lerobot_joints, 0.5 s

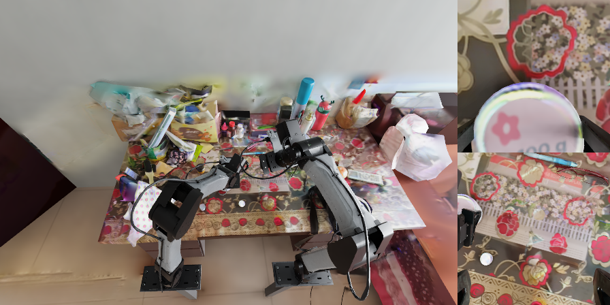R joints 18 83 90 -68 0 0, 326 -136 256, 47 14 -87, 30 -96 0, 90. L joints -36 107 69 -28 -18 -32, 371 36 53, 49 3 -87, 1 -100 -3, 69. Camera -125 56 887, 62 -4 -78, -3 -100 2
{"right_j1.pos": 17.7, "right_j2.pos": 83.0, "right_j3.pos": 89.6, "right_j4.pos": -67.6, "right_j5.pos": 0.3, "right_j6.pos": 0.3, "right_grip.pos": 91, "left_j1.pos": -35.7, "left_j2.pos": 106.8, "left_j3.pos": 68.7, "left_j4.pos": -28.2, "left_j5.pos": -17.9, "left_j6.pos": -32.3, "left_grip.pos": 70}

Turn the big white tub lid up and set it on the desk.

{"right_j1.pos": 17.7, "right_j2.pos": 83.0, "right_j3.pos": 89.6, "right_j4.pos": -67.6, "right_j5.pos": 0.3, "right_j6.pos": 0.3, "right_grip.pos": 93, "left_j1.pos": -35.8, "left_j2.pos": 107.7, "left_j3.pos": 68.3, "left_j4.pos": -25.4, "left_j5.pos": -18.3, "left_j6.pos": -33.3, "left_grip.pos": 59}
